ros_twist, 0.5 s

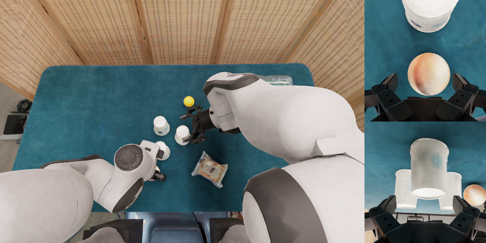R 431 -45 98, -5 75 -66, -100 -8 -3, 85. L 262 93 40, 0 0 -100, -35 -94 0, 85. Camera 161 -41 851, 37 0 -93, -1 -100 -1

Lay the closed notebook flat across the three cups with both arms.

right_twist: {linear: {x: -0.093, y: -0.249, z: 0.019}, angular: {x: -0.26, y: 0.17, z: -0.69}}
right_gripper: {position: 0.085}
left_twist: {linear: {x: 0.000, y: 0.001, z: 0.000}, angular: {x: 0.00, y: 0.00, z: -0.01}}
left_gripper: {position: 0.085}
